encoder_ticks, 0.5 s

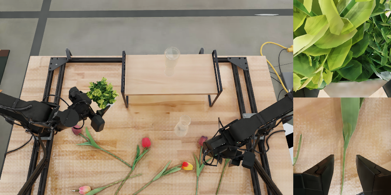R joints 28 76 36 -46 -23 141, -148 -306 41, -37 -11 -92, -37 -90 25, 27. L joints -15 53 30 -13 -50 -29, 62 179 189, 61 -70 -37, -76 -66 0, 63. Camera -300 10 1014, 42 0 -91, 0 -100 0
2361,2912,2458,1523,1788,3656,27,1880,2653,2385,1904,1483,1719,63

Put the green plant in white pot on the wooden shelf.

2390,2929,2408,1612,1785,3683,26,2266,2800,2595,2002,1962,2022,23
